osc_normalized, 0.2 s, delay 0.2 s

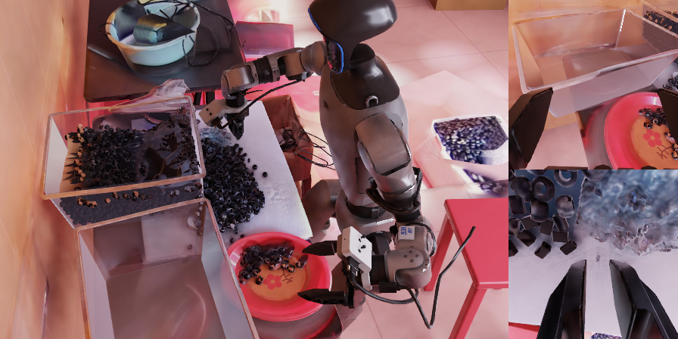R 177 -326 23, -1 1 -100, 26 -97 -1, 17. L 165 281 209, 90 -35 -25, -34 -94 6, 82. Camera 371 839 978, -15 -72 -68, -98 20 0

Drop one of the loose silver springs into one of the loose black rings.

[-0.004, -0.002, -0.013, 0.000, 0.000, 0.000, 0.61, 0.000, 0.000, 0.000, 0.000, 0.000, 0.000, -1.00]
